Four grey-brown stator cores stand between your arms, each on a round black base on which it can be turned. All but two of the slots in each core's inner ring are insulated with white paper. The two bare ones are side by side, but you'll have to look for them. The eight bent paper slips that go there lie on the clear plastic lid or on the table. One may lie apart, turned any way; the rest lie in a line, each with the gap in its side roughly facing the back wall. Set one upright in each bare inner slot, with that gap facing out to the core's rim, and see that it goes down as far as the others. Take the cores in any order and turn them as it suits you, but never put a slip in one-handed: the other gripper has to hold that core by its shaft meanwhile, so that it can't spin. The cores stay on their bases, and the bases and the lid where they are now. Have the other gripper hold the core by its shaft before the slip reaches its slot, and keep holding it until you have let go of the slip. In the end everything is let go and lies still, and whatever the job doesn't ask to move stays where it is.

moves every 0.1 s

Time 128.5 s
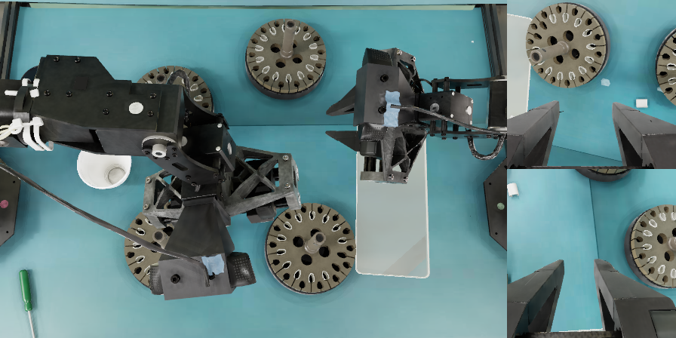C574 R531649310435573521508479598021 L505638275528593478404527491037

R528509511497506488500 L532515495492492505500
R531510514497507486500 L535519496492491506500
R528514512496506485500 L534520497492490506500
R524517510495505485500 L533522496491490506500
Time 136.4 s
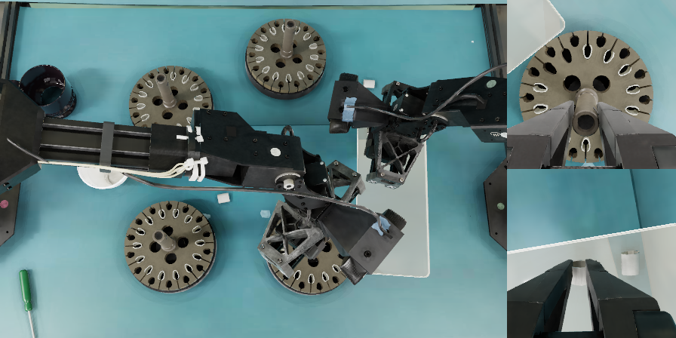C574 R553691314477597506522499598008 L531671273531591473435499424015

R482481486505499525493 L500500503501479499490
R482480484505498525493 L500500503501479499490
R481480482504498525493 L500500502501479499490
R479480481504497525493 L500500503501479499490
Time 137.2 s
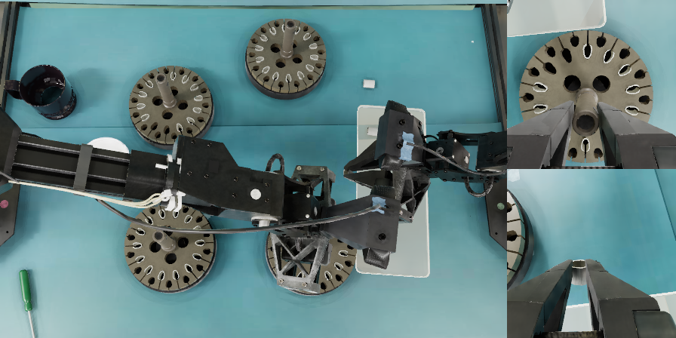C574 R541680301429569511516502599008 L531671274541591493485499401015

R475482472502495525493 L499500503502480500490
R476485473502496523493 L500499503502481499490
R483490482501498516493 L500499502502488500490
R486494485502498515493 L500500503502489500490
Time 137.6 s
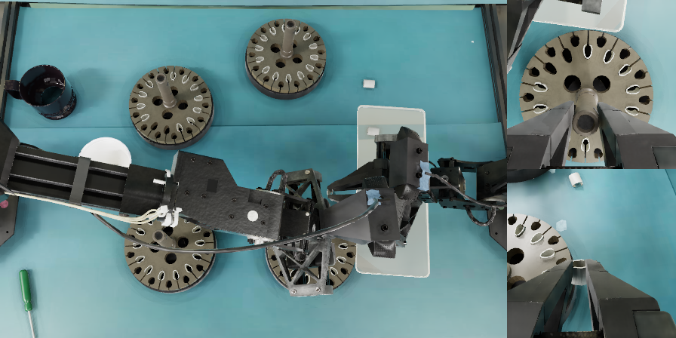C574 R534676292414550508511503599008 L531671274541591502507499400015

R486496486502499515493 L500500502502487500490
R486496484502499515493 L500500502502487499490
R489499486502499511493 L500500503502487500490
R492503491502499508493 L500500503502488500490
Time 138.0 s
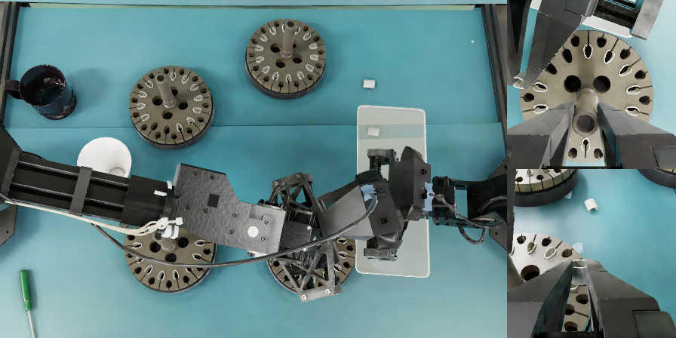C574 R530677288408538508509501600008 L531671275540591509524499403016

R494504494501500506493 L501499502501489500490
R494501495501500505493 L500500502501492500490
R495501496500500504493 L500500502502491500490
R496503498 L500500502502489500490
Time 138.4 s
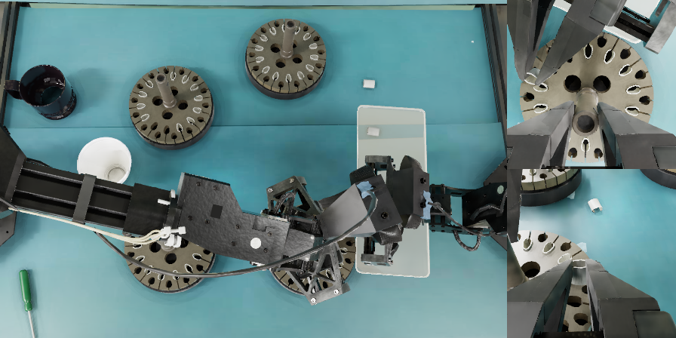C574 R529679287407535509509500600008 L531671275539591515536500407016

R496504498 L500500502502488500490
R496501498 L501499502501491499490
R496498499 L501500502501488500490
R496496498 L500499502501483500490
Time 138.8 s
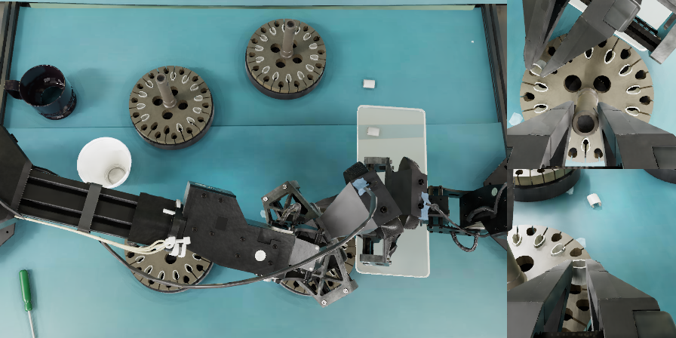C574 R530681287407535509510500600008 L531671275536591520550500414016

R496496499 L500499502502488500490
R496496498 L500499502502495500490
R496495498
R496496499
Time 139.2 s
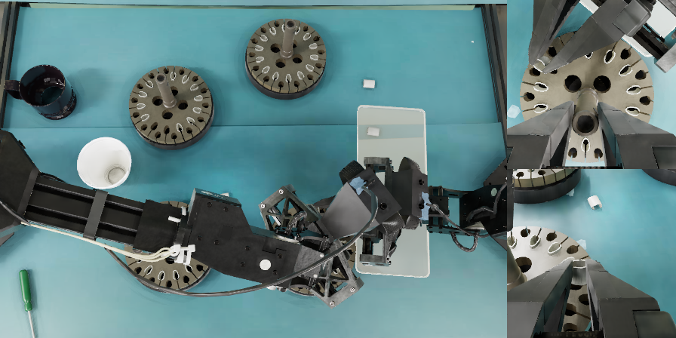C574 R529681287406534509509501600008 L530671275534591523556500417015

R497497498
R498498499
R499499499
L501500502
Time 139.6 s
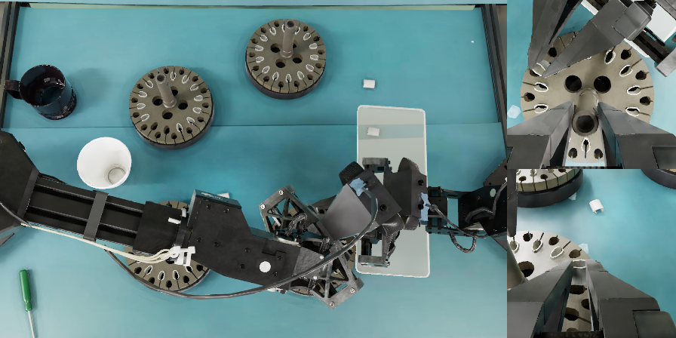C574 R529680287406533508509501600008 L531671275534591524557501418015

hold
hold
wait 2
R501503499
R502505498
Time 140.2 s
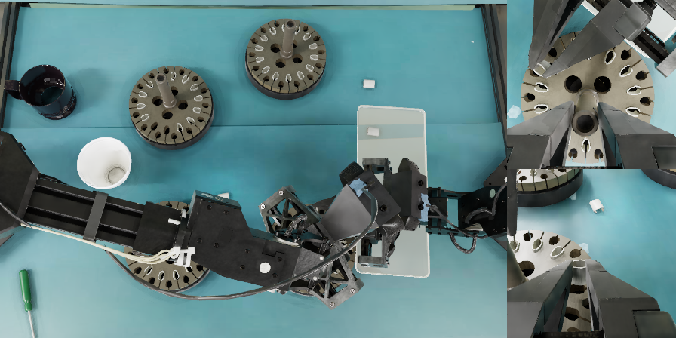C574 R529681286406533509509501600008 L531671275534591524557501418015

R501507498
R501507499
R501505501
R500503501
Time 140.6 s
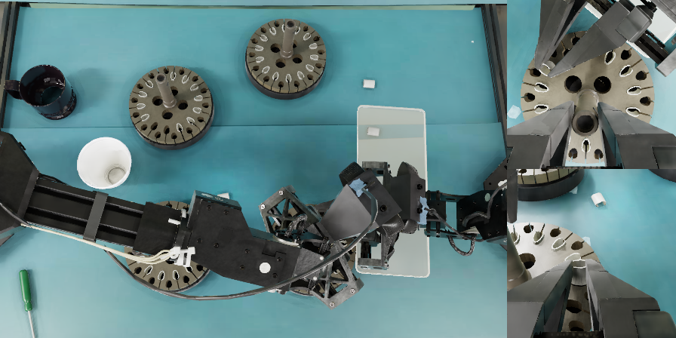C574 R529683286406533509509501600008 L531671275534591524557501418015

R500502501
R500502500
hold
hold
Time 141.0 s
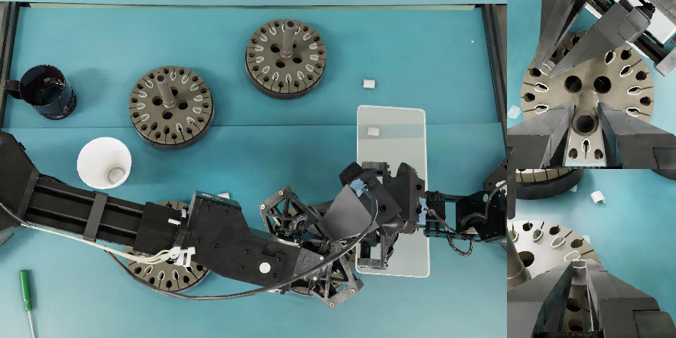C574 R529683286406533509509501600008 L531671275534591524557501418015

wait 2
R500500501
R500501500
hold
R500502500
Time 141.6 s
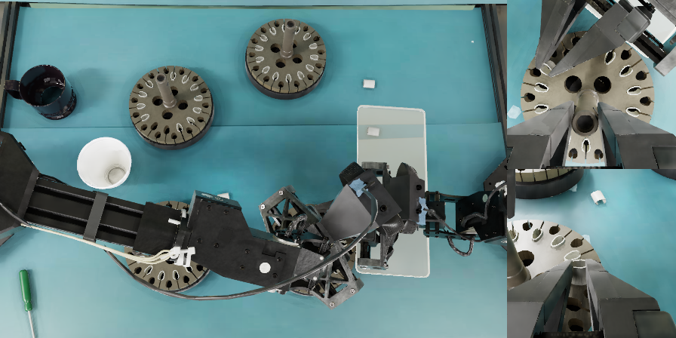C574 R529684286406533509509501600008 L531671275534591524557501418015

hold
R499501500
hold
R499502501
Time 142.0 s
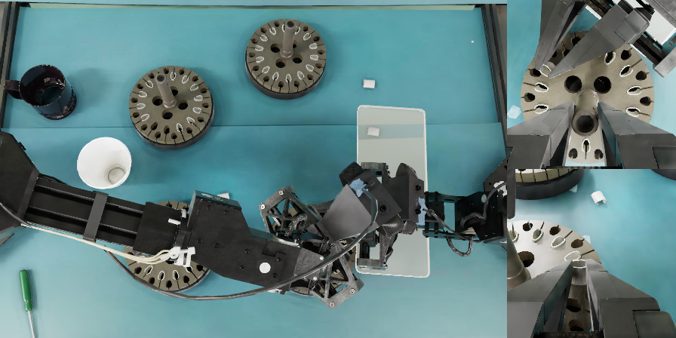C574 R529684286406532509509501600008 L531671275534591524557501418015

hold
R499501501
R500502500
R500502501
